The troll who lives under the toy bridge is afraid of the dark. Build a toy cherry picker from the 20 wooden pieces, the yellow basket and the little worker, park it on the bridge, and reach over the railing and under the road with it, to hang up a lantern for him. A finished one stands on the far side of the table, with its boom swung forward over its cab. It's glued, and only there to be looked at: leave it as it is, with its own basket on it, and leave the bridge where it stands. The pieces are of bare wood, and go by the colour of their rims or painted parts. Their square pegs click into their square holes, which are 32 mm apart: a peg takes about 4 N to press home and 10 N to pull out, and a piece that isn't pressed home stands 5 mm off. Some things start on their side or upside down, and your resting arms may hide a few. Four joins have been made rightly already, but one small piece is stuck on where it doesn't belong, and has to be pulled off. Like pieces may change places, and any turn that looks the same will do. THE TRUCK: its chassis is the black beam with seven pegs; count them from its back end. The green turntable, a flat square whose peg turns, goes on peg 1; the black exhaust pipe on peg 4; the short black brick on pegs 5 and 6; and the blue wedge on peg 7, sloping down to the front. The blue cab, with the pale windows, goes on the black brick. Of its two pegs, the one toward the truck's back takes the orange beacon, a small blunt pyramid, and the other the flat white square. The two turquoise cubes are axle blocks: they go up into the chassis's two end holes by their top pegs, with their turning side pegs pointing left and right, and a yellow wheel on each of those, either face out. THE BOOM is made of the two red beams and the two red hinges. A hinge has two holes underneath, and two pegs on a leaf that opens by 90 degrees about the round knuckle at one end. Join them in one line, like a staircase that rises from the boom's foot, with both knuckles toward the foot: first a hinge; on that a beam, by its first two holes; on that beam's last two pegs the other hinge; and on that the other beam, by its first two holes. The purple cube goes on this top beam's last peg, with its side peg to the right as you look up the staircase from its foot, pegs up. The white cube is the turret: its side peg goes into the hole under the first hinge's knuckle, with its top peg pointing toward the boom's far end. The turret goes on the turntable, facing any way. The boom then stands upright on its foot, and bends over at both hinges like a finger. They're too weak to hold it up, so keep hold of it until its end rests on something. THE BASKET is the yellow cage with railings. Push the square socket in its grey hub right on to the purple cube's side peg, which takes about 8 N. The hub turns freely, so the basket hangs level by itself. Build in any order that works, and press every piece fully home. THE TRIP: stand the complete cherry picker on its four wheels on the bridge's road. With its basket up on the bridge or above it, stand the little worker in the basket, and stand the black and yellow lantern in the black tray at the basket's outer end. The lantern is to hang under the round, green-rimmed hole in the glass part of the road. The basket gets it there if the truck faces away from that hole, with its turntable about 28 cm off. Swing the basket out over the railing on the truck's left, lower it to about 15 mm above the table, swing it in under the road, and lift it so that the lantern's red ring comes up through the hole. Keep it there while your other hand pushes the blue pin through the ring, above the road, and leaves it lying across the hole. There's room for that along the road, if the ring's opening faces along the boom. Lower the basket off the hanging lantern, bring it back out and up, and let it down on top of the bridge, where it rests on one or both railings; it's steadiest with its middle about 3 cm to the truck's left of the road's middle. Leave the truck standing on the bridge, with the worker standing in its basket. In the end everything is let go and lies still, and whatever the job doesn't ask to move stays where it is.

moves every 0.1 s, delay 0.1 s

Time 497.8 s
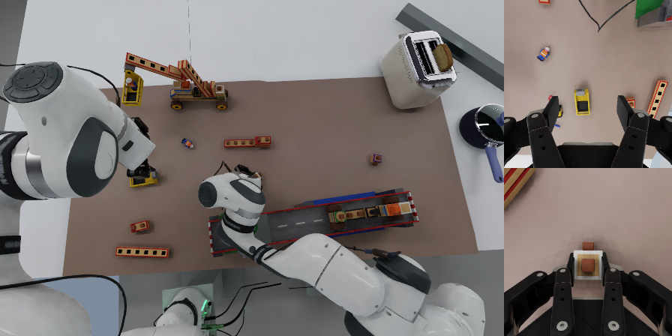C577 R507727294540587530560500420032e575640207 L434650291500600500511500401068e437598173

R501501499500500500512
R501500498
R500498497
R499497497
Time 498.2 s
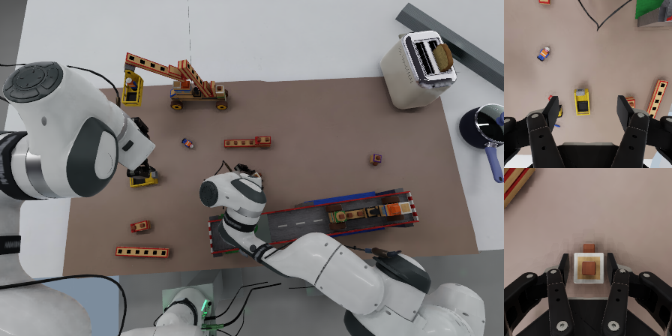C577 R507728294540587530560500420047e575640207 L434650291500600500511500401068e437598173

R499497497
R500497497
R500497498
R500497499
R501497499
R501497499
R501497499
R501497499
R501498499
